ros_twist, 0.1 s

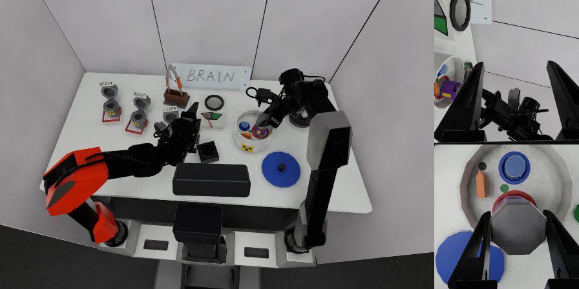R 390 -197 157, 15 48 -86, 95 -31 -1, 48. L 316 39 274, 95 -19 -25, 27 7 96, 62. Camera -125 -22 899, 48 0 -88, 3 -100 2

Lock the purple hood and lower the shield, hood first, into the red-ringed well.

right_twist: {linear: {x: -0.001, y: 0.000, z: -0.006}, angular: {x: 0.00, y: 0.00, z: 0.00}}
right_gripper: {position: 0.005}
left_twist: {linear: {x: 0.000, y: 0.000, z: 0.000}, angular: {x: 0.00, y: 0.00, z: 0.00}}
left_gripper: {position: 0.062}
